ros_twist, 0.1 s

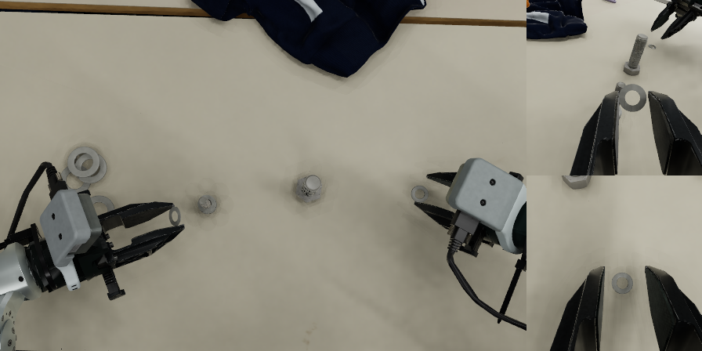R 301 -170 41, 36 65 -66, 89 -46 3, 26. L 279 107 79, 34 -91 -23, -89 -39 25, 18. Camera 241 10 683, 13 0 -99, -3 -100 0

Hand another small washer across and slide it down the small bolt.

right_twist: {linear: {x: -0.001, y: 0.002, z: -0.021}, angular: {x: -0.23, y: 0.25, z: -0.12}}
right_gripper: {position: 0.025}
left_twist: {linear: {x: 0.004, y: -0.003, z: -0.019}, angular: {x: 0.24, y: -0.25, z: 0.12}}
left_gripper: {position: 0.000}
